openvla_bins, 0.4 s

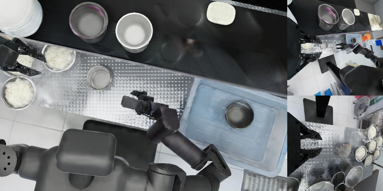R -54 15 1371, -43 -18 89, 26 -96 -7, 35. L -350 -101 964, 48 22 85, -44 90 2, 35. Camera 1509, 0 -9 -100

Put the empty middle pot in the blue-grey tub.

40 106 136 121 120 90 88 128 128 128 128 128 128 88
